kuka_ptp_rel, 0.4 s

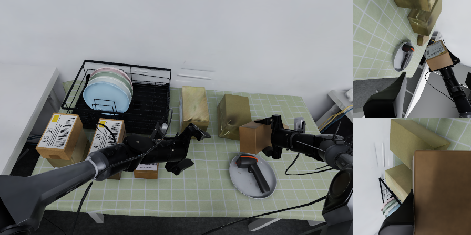R joints -37 95 -51 63 46 -3, 360 -395 178, 67 31 -68, -69 -7 -72, 83. L joints -47 105 -72 -86 19 -8, 287 -148 230, 26 -83 -49, 36 -39 85, 99. Camera 0 4 765, 60 -16 -79, -12 -99 11

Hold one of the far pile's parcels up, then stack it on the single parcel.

R: PTP_REL {A1 0.11, A2 -4.97, A3 8.75, A4 10.69, A5 1.23, A6 -4.61}
R: GRIP(42.2)
L: PTP_REL {A1 0.85, A2 4.50, A3 -7.06, A4 -1.52, A5 6.02, A6 -5.99}
L: GRIP(99.8)
